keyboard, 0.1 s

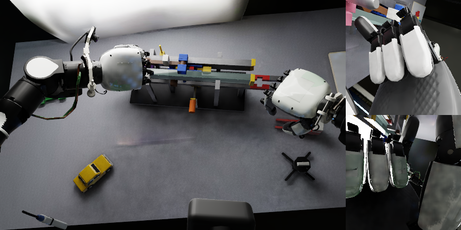R 176 685 190, -57 72 -41, 63 6 -78, 29, tips 48 101 69, 50 47 74, 23 76 8, 36 74 -7, 49 74 -22. L -176 669 325, 5 99 11, 100 -6 3, 26, tips 27 -105 64, 26 -54 66, 13 -81 2, 28 -79 -10, 44 -78 -23. Camera 852, -10 95 29, 99 11 0

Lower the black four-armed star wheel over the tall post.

R> z6 L> r11 s11 z6
